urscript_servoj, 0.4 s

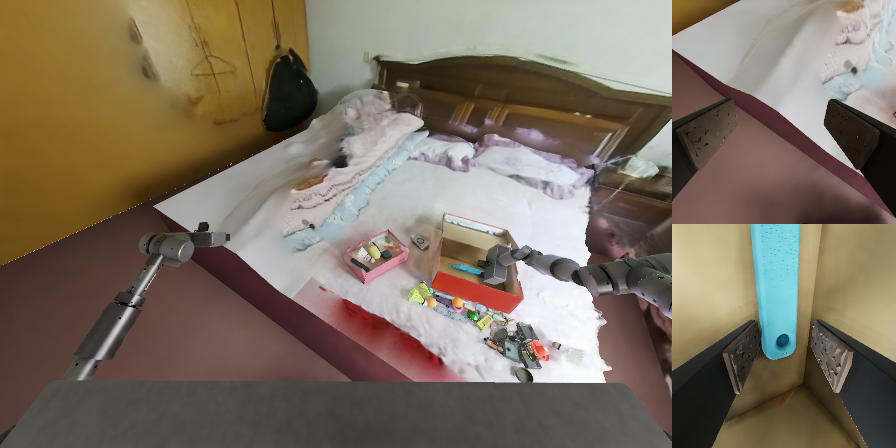R joints 142 -72 -83 13 55 30 -113, 709 -678 43, 39 -11 -92, 84 -37 40, 44. L joints 74 109 -96 -95 6 60 -15, 663 444 304, 72 0 -69, 1 -100 2, 78. Torso joints 194. Base. Camera 81 2 918, 73 0 -68, 0 -100 1
servoj([2.4790, -1.2512, -1.4537, 0.2226, 0.9525, 0.5209, -1.9698]) # right
rq_move(111) # right
servoj([1.2919, 1.8992, -1.6804, -1.6637, 0.0981, 1.0473, -0.2532]) # left
rq_move(0) # left
set_torso([0.194])
set_base([0.000, 0.000, 0.0000])

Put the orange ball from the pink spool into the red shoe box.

servoj([2.4800, -1.2509, -1.4358, 0.2223, 0.9338, 0.5220, -1.9698]) # right
rq_move(112) # right
servoj([1.2905, 1.8981, -1.6803, -1.6680, 0.0974, 1.0534, -0.2532]) # left
set_base([0.000, 0.000, -0.0005])
